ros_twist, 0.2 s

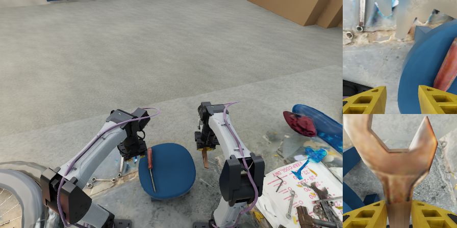R 305 -182 162, -4 0 -100, 2 -100 0, 23. L 234 121 194, -1 0 -100, 37 -93 -1, 32. Camera -88 -35 837, 67 1 -75, 3 -100 1

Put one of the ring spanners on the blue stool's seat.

right_twist: {linear: {x: -0.032, y: 0.064, z: 0.042}, angular: {x: 0.02, y: 0.02, z: 0.03}}
right_gripper: {position: 0.000}
left_twist: {linear: {x: -0.023, y: 0.132, z: -0.053}, angular: {x: 0.01, y: 0.00, z: 0.68}}
left_gripper: {position: 0.035}
